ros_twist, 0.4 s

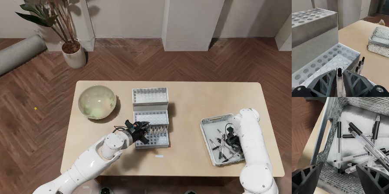R 476 -442 94, -19 -12 -97, 81 53 -22, 55. L 540 20 194, 64 -59 -49, -69 -73 -2, 9. Camera 68 8 1300, 50 2 -87, 6 -100 0

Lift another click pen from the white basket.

right_twist: {linear: {x: -0.012, y: -0.008, z: -0.069}, angular: {x: 0.00, y: 0.00, z: -0.02}}
right_gripper: {position: 0.020}
left_twist: {linear: {x: 0.002, y: -0.002, z: -0.014}, angular: {x: 0.00, y: 0.00, z: 0.00}}
left_gripper: {position: 0.000}
